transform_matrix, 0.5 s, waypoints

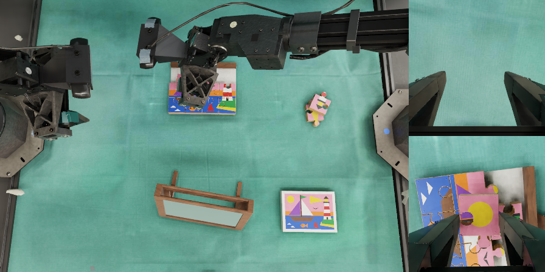R 109 52 55, 3 34 -94, 99 -10 0, 34. L 32 242 117, 2 -30 -95, -99 -14 2, 51. Camera -133 8 664, 19 1 -98, 1 -100 0
right matrix: 0.098 0.995 0.035 0.109 0.935 -0.104 0.338 0.052 0.340 -0.001 -0.940 0.055; gripper: 0.034
left matrix: 0.139 -0.990 0.023 0.032 -0.943 -0.140 -0.301 0.242 0.302 0.020 -0.953 0.117; gripper: 0.051

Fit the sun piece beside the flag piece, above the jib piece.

right matrix: -0.007 1.000 -0.005 0.124 0.919 0.008 0.393 0.078 0.393 -0.001 -0.919 0.060; gripper: 0.024
left matrix: 0.149 -0.988 0.040 0.031 -0.945 -0.154 -0.287 0.247 0.290 0.005 -0.957 0.113
